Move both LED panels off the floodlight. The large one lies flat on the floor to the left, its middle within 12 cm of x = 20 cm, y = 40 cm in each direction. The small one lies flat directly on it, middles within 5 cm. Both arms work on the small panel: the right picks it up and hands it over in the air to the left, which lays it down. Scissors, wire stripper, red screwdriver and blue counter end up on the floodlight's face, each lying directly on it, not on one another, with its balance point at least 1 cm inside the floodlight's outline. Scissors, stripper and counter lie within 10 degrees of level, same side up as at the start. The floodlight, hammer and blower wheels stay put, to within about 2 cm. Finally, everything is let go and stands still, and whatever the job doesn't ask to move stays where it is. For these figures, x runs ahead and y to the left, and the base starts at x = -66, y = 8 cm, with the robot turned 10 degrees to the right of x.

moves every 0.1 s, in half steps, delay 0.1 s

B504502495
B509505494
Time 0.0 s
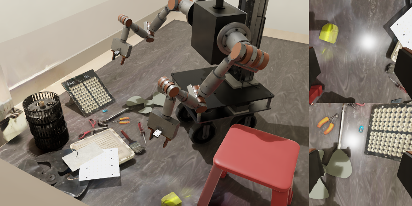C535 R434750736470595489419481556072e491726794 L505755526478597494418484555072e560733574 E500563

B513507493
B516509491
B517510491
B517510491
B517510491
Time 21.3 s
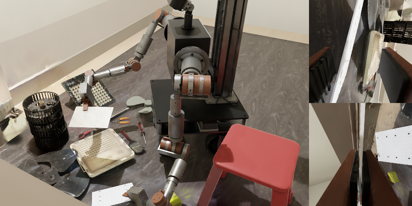C535 R402758598507529405515594530003e469737696 L465818492432547557464412530047e536762522 E500563

L509542493487500487500
L511554493488500483500
Re492504517 L508552497487502485500
Re492506519 L504546498487502485500
L500544500489500487500
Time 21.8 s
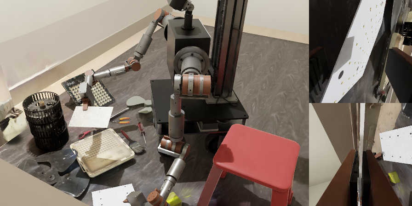C535 R401758598506529404515594529003e468737698 L467830490440563550452422540054e536762523 E500563

L498542504491500489500
L500540504491500487500
L498540504491500487500
L511526493493500493500
Re495504514 L524510482
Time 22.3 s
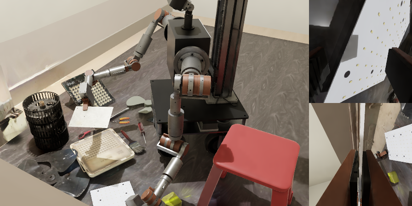C535 R401758598506529404515594530003e468738699 L468841490448573544444432547054e535762525 E500563

Re493504515 L531502475
L537498467
L533500471
L524500478
L513500489
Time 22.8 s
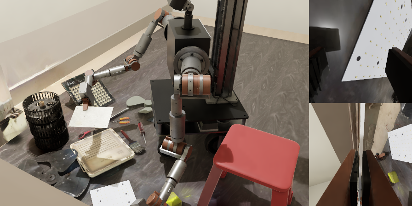C535 R401758598506529404515594530003e467738701 L474842484448574543444433548054e538762521 E500563

L504502496
hold
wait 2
L500488500502502498500
L500476500504502500500
L500448498506502505500
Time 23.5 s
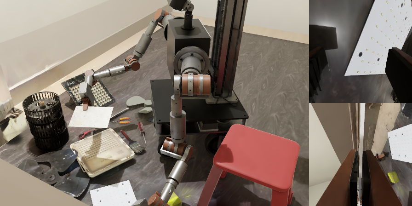C535 R401758598506529404515594530003e467738701 L476840483449574545444432547055e539762519 E500563

L502422498512504505500
L502400496514506505500
L501384494516506505500
L501380494515506507500
L501378494515506509500
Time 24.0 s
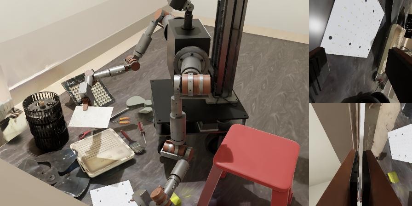C535 R401758598506529404515594530003e467738701 L477817483449566555448425541055e539762516 E500563

L494386501517506508500
L487396507517506508500
L472414523519508510500
L460430538523508510500
L444450557525508512500e481500506
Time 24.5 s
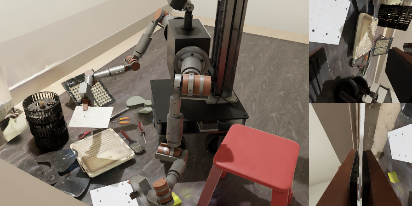C535 R401758598507529404515594530003e467738701 L474786487448548571458414528055e532760509 E500563

L431466572527510513500e489502515
L427482585529512511500
L419488591529512513500
L416486594531512513500
L417486592531512511500e457496528
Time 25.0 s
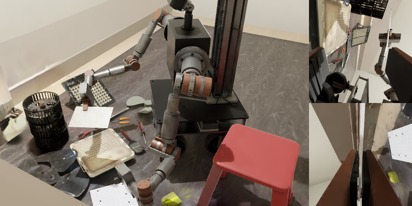C535 R402758598507529405515594530003e467738701 L454778508451521585470405507055e522760515 E500563

L417486592531512511500e455492524
L419488593531512513500
L417486592531512513500
L419486591529512511500
L429484590523510508500
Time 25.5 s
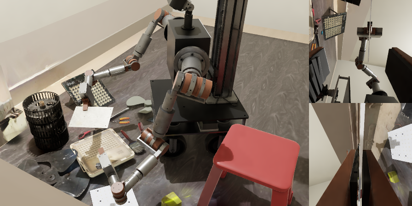C535 R402758598507529405515594530003e467738701 L434775531459493591480404483055e509757521 E500563

L439482587517508508500
L452480582510504505500
L462480581
L471482576502500500474
L477482568502500500474
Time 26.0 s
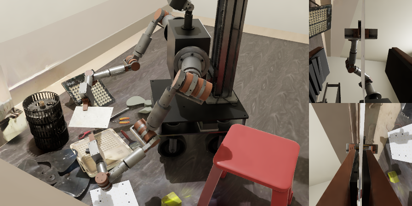C535 R401758598507529405515594530003e467738701 L418771554465478591484406471055e498752530 E500563

L480486558500500500493
L481488552
L489492535500502500472
L494494520502502500472
L497498508500500502494
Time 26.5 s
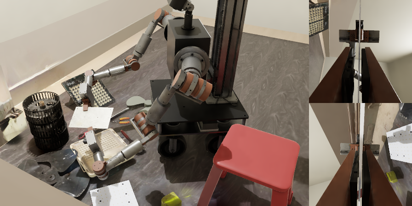C535 R401759598507530405515594531003e466738701 L412766568465477591484406470004e496750540 E500563

hold
hold
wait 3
L500502502500500500515
L500502502500500500515
L500502502500500500505
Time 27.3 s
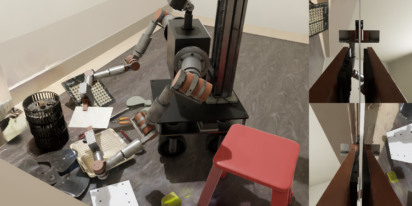C535 R401759599506530405516594530003e466738701 L412766569465477591484406470013e496750540 E500563

hold
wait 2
L499498512
L496494524
L496496522500500500484
L498498516500500500484
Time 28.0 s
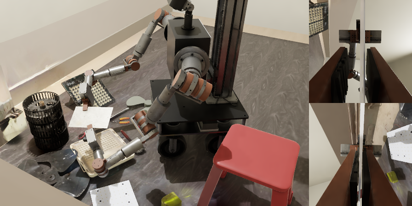C535 R401759598506530405515594530003e466738701 L412766572465477591484406470016e496750542 E500563

L499500508
hold
hold
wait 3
R500500498498500498534
R500500498498500498534
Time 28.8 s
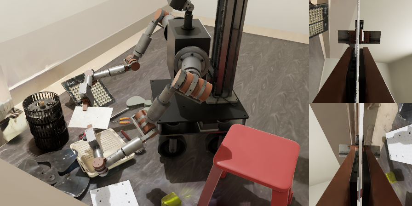C535 R401759599506529405515594530011e466738701 L411766573465478591484406471003e496750543 E500563

R500500500500500500517
hold
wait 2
R499498512 L503502488
R500494522 L508506479
R498488546 L519516454
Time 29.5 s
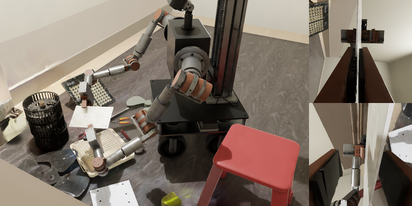C535 R401757599507528404515595529036e467738702 L412766573466477591484406471002e497750543 E500563

R496484566 L527524432498498500499
R499492576504502500500 L536542419486492497499
R504500581506502501500 L543554414476488494499
R512520580512502501500 L547562412473486491499
R519534578518502500500 L549566412469484491499
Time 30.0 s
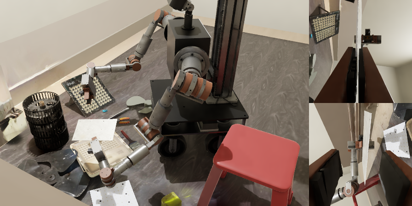C535 R402754617506532405515593532036e469745713 L420775553459489591483403481002e504755535 E500563

R525542577520502500500 L551568412469484493499
R525544575520502500500 L551568410469484493499
R527546575520504500500 L551568410469482491499
R527546575522504500500 L553566413469482491499
R529546577522502500500 L553566413469484491499
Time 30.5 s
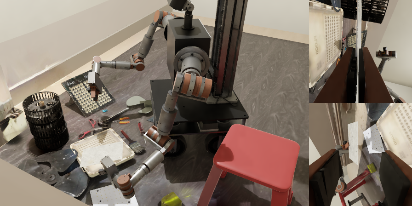C535 R408764638503549413517586549036e474752728 L434793529446520582477403508002e518760529 E500563

R527544577522502500500 L551566411469484491499
R527546575522502498500 L549566414471484493499
R527544575522502500500 L548568420473486493499
R527544577522504500500 L536572443480490494499
R529546577522504498500 L524576464488494495499
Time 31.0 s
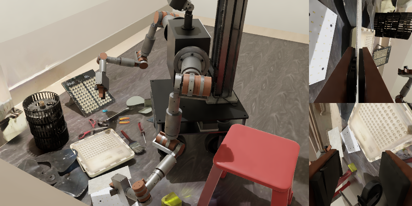C535 R416776658502566425518574565036e480755743 L446812506437544564468410530002e529762525 E500563

R529546575522502500500 L512574483494498497499
R527544575522502500500 L504570496
R529544577522502498500 L502550500
R529542577522502500500 L500532500
R527542575522502500500 L500524498500500498534
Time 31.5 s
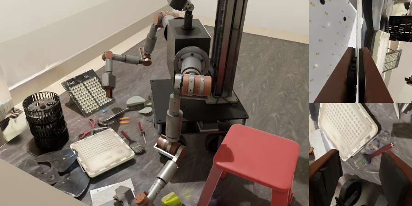C535 R423787677502579439520560578036e486756755 L450828503437548561465412533002e530762520 E500563

R529544575522502498500 L502518498498500498534
R529544577522504498500 L507530495495500493518
R529544577522504500500 L509544493491500489500
R529544575522502500500 L507546495489500489500
R529542575522502498500 L502544498491500491500
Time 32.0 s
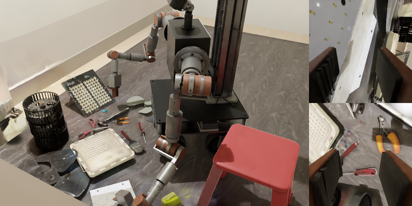C535 R431800699500591459522540589036e494755768 L450837501439554558460416537035e530762518 E500563

R529542575522502498500 L511528491495500493500
R529542575522502500500 L522514482
R531542577522502500500 L531506471
R531542577520502498500 L536500465
R529542575520504498500e534496525 L531500469
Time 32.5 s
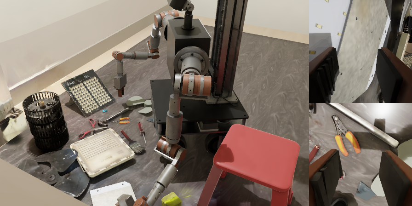C535 R439811720500598479524520595036e502753778 L455842497442559556458419540035e530761515 E500563

R529542575522502500500e534496521 L525500474
R529540571520502500500 L513500487
R528538567518502498500 L502502496
R520526546512502497500
R513516527506500499500
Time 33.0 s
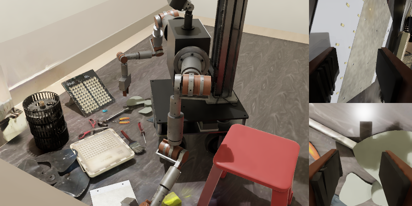C535 R445821739500600497527503596036e509751784 L459842493442559556457419540035e533761512 E500563

R507508513
R502502504
hold
hold
L502486498
L502472498
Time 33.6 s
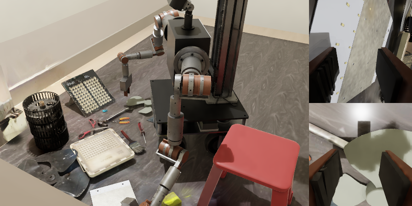C535 R447822741501600499527501596036e510751785 L459842493442559556457419540035e533761512 E500563

L502446496
L504420496498500500500
L481422510494500495500
L457430526491502493500
L429442547487502491500
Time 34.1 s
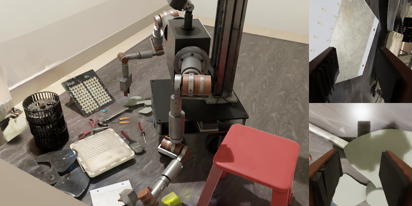C535 R446822741501600499527501596036e510751785 L457824493444562554455422543035e534762520 E500563

L408456561485502486500
L399458570485504486500
L397458568483504486500
L397456570485504486500
L397456570485502486500
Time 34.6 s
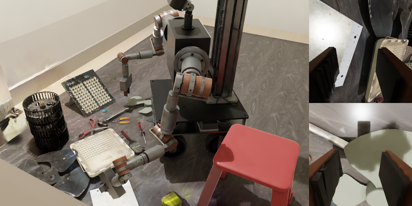C535 R446822741501600499527501596036e510751785 L433813509455577545445436554035e518760533 E500563

L397456568483502486500
L397454568483504486500e425472511
L397456568485504486500e422468498
L399458566483504486500
L399454566483504486500
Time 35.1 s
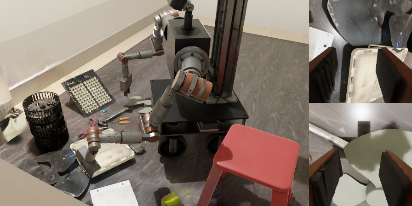C535 R446822741501600499527501596036e510751785 L406802527468589533438454563035e496751539 E500563

L399454566485504486500
L410460557487504487500e411434485
L423464549487502489500e422434480
L449476527491502493500
L470484517496502498500
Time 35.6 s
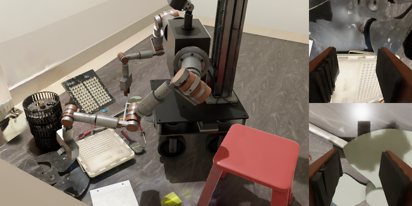C535 R447822741501600499528501596036e510751786 L382792543480596522435471570035e473734539 E500563

L485492507
L496498502
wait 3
B500502506
B500503511
B500504516
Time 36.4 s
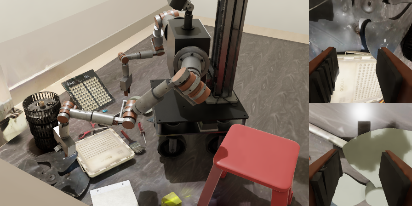C535 R447822741501600499528501596036e510751785 L380790545481596521435472570035e470731538 E500563

B500505519
B500506520
B500506521
B499506521
B499506521
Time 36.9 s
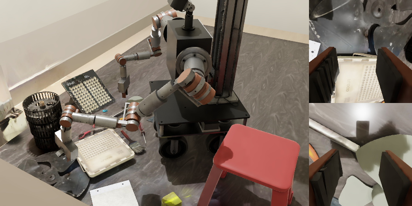C535 R443822735501600499523501597036e504751782 L384790536481596520432472567035e475731533 E500563

B499506521
B499506521
B499506521
B499506522
B499506522
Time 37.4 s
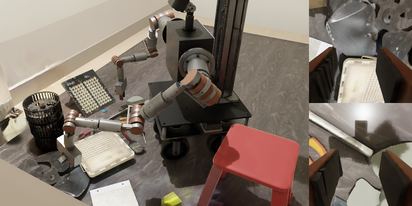C535 R439822728501600499519501598036e498751777 L390790526480596519429472564035e480731528 E500563

B499506521
B499505521
B499505521
B499505521
B498506521
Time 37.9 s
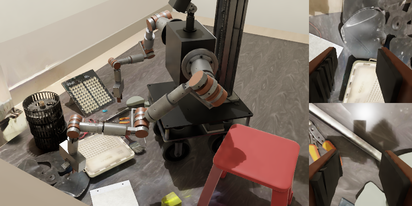C535 R434822719501600499514501599036e491751772 L396790515479596518425472560035e486731522 E500563

B498506521
B498506521
B498506522
B498506521
B498506521
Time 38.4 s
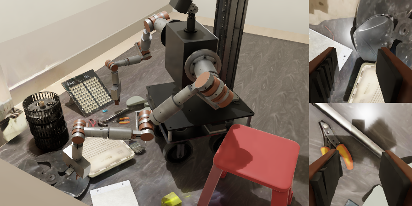C535 R431822711501600499509501600036e485751766 L403790505478596517422472556035e492731516 E500563

B498506521
B498506521
B498506521
B498505521
B498505521
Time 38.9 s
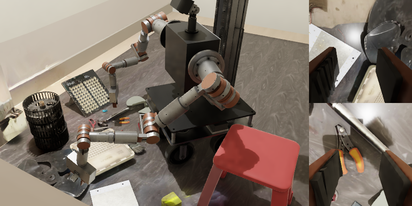C535 R428822703501600499504501600036e479751761 L410790496477596516420472552035e499731511 E500563

B498505521
B498506522
B498506521
B498506522
B498506522
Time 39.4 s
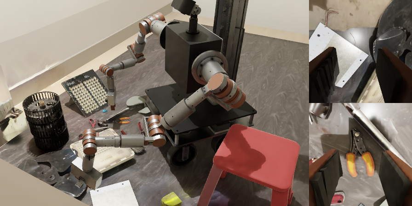C535 R425822695501600499499501600036e474751756 L417790488476596515417472549035e505731507 E500563

B498506521
B498506521
B497506521
B497506521
B498506521
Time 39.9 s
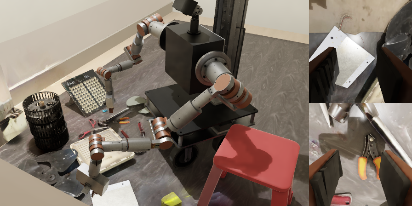C535 R423822686501600499494501600036e468751749 L425790479476596514415472545035e512731503 E500563

B498506521
B498506521
B498505516
B499503510
B499502506
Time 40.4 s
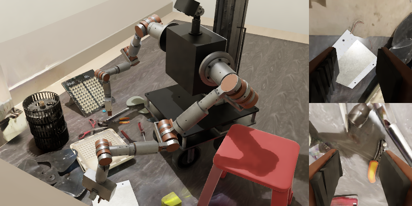C535 R421822677501600499489501599036e463751743 L434790470475596512413472540035e519731499 E500563

hold
hold
hold
hold
R512508507
R526514511
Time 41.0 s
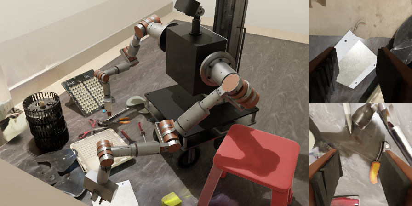C535 R421823676501600499488501599036e463751742 L435790469475596512412472539035e521731498 E500563

R552528526
R575540538502502501500
R587546545
R588546543
R562532532
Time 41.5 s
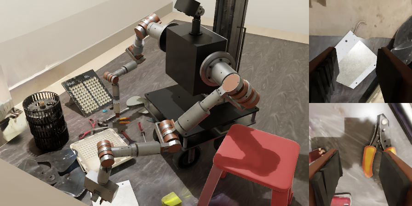C535 R436831685499600500489500599036e475749750 L436790469475596512412472539035e521731498 E500563

R540520519
R517510507
R505502503
hold
hold
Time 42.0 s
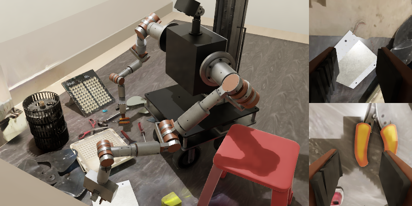C535 R443835688500600500489500599036e483748754 L435790469475596512412472539035e521731498 E500563

R504512500
R506524501
R512538502500498500500
R514550503
R511548501
R503542499
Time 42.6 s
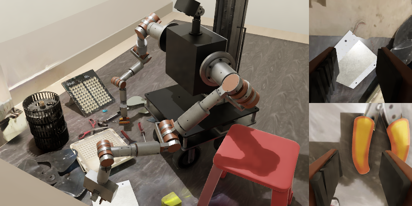C535 R446844689499600500488500599036e485749752 L435790469475596512412472539035e521731498 E500563

R500530500
R500520500
R501510498
hold
hold
